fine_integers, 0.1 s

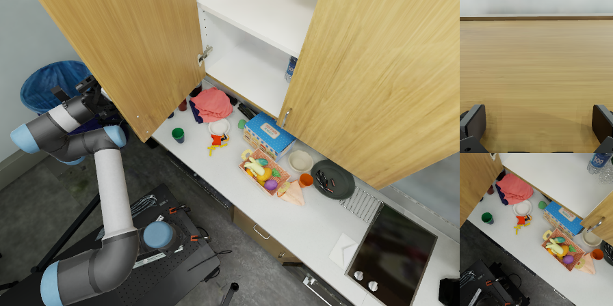R 276 264 758, 99 -12 0, 0 -1 100, 85. Camera 123 -327 1272, 35 29 -89, 64 -77 0
27640,26439,75825,12725,11174,11239,8495

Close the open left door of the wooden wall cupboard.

28708,24351,75549,12911,10863,10896,8493
